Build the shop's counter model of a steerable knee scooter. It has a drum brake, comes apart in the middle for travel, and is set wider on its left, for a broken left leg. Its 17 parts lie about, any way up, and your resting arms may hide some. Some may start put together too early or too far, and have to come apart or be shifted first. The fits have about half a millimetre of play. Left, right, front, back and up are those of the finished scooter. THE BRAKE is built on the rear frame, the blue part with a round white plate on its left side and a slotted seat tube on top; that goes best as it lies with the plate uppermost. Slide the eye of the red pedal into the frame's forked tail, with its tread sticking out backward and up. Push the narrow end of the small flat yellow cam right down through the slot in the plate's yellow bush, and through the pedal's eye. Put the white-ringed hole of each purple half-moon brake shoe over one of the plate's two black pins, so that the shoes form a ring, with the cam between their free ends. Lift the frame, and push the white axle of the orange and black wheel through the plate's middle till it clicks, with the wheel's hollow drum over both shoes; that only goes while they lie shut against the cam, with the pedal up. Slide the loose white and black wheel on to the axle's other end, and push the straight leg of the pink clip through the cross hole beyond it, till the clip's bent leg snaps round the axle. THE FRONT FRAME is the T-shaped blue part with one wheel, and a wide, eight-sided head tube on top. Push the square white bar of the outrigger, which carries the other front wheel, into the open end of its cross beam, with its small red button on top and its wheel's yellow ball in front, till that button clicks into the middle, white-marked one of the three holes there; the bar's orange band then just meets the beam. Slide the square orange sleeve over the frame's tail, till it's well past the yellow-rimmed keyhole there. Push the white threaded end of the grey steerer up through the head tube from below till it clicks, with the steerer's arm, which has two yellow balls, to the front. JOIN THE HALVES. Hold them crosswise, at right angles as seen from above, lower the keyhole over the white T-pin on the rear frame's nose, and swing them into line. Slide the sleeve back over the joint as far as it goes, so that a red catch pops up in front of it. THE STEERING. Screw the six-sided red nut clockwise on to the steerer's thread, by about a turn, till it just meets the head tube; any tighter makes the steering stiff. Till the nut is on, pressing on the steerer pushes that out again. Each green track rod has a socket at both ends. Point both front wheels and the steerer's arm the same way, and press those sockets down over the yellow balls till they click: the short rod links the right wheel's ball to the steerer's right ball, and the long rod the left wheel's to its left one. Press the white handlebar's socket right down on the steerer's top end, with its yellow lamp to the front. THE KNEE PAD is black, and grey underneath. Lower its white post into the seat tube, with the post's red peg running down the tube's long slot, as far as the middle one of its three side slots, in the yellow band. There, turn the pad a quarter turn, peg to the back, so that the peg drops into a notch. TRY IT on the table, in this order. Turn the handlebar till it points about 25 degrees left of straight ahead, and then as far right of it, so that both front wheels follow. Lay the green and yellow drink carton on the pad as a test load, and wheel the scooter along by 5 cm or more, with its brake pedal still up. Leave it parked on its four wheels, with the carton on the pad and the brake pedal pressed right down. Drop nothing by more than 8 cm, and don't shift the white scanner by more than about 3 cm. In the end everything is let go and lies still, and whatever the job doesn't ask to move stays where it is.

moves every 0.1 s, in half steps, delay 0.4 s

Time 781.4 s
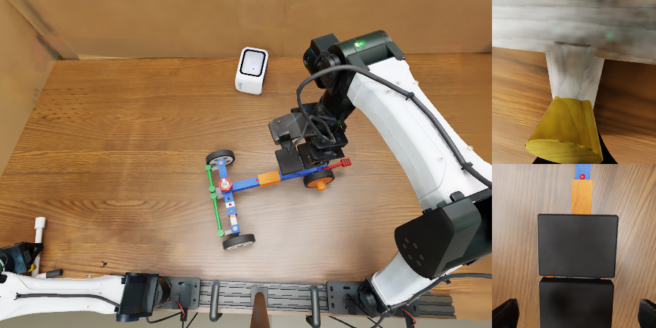C567 R526635317479597491472503596079 L349684274503590544403513481014

L498496500
hold
L496496500
L498496500
L498496500
L496498500
L498498500
hold
R488498491506498504495 L500482504500502502490
R473496479514496505495 L500468506500506504490
R441490449533492512495 L508446532505522514490
R416478420547488520495 L509424556509538526490
R403486403553488523495 L518416583514558537490
R409508402553492521495 L529420599518572543490
R421546408545496516495 L543428604522578543490
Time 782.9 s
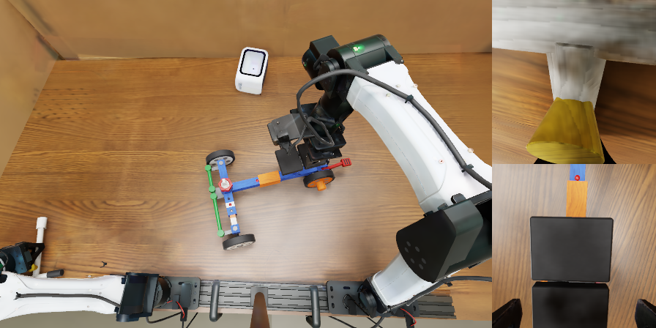C567 R523637317477597498470494595074 L351684274506590544402515484014

R432570415541500512495 L557436601522582541490
R459564438530504509495 L569440595524582541490
R480550455522508505495 L574442591524584541490
R499526480514510501500 L580444586526584541490
R508512490508510500500 L582442584528584543490
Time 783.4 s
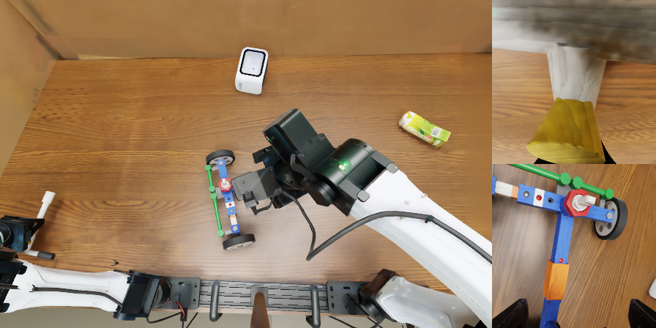C567 R498638299455583532462450578065 L357670293505588548404491527014

R510502498504508500500 L590444578530582543490
R508500496504506502500 L592444574532582542490
R506500494 L597444567532582541490
R506502492 L599444563534582540490
R504502494 L605446557536582540490
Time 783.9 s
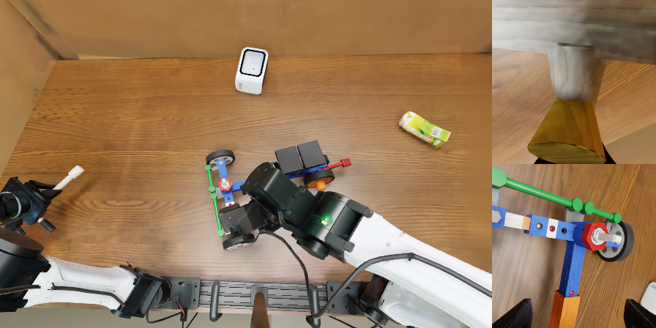C567 R495644294456580540464443574061 L373661310512583554437464569014

R502502496 L607446551538582540490
L610448543538582540490
L612448539540580540490
L616450530542580538490
L617450524544580538490
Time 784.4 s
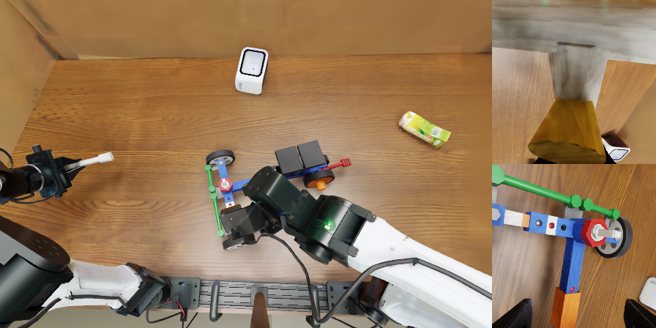C567 R496644293456579542466442574061 L392652322522578559490442580014

L617450514546580536490
L617452510546580536490
L616452502548578534490
L618454496550578534490
L618454488552578532490
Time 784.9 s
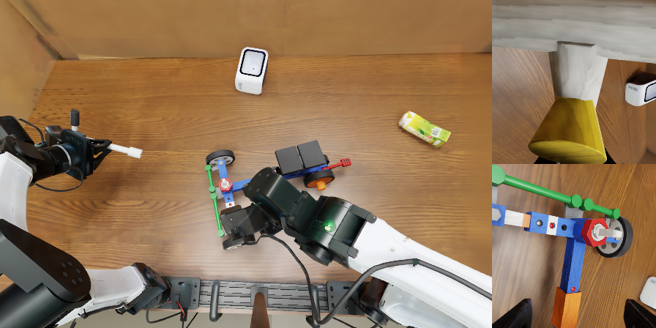C567 R496644293456579542466442574061 L414644329535571561543430557014

L617456482553578529490
L615458474555576527490
L613460469555576527490
L610460461557576525490
L608460457559576523490
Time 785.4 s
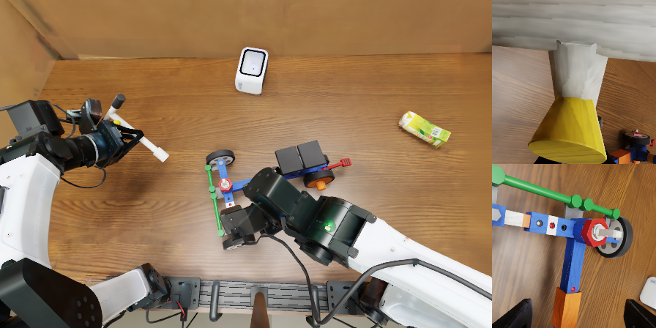C567 R496644293456579542466442574061 L436636329550564559575434508014

L604462451561574521490
L601462445561574519490
L597464437561572517490
L595466433563572515490
L585480434561566511490
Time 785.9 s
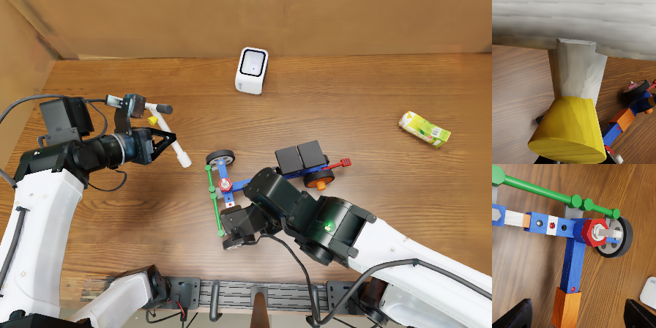C567 R496644293456579542466442574061 L457629323565556551576455452014

L573490436557560509490
L550510450538544506490
L532518464526532503490
L517514479516520499490
L513506485510514496490
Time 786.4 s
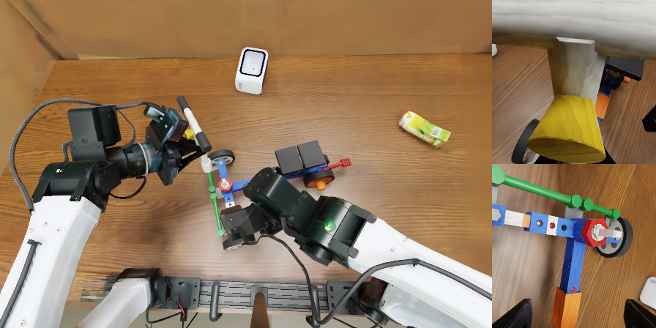C567 R496644293456579542466442574061 L475624312578549539550488414014

L511498487508510494490
L509498488504508494490
L509498486504508494490
L509496488504508494490
L508496490504506496490
